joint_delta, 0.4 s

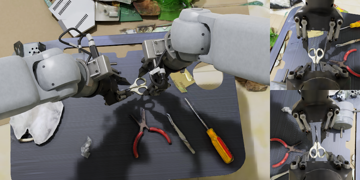R joints 52 67 -112 90 67 -15 -36, 471 -48 67, -4 34 -94, 99 14 1, 45. L joints -44 -62 106 -97 -85 19 12, 465 -15 61, 12 -49 -87, -97 -23 0, 23. Camera 161 -4 1137, 27 -2 -96, -8 -100 0

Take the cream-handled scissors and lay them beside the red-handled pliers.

R500500500500499500500455 L501499500501499500502477
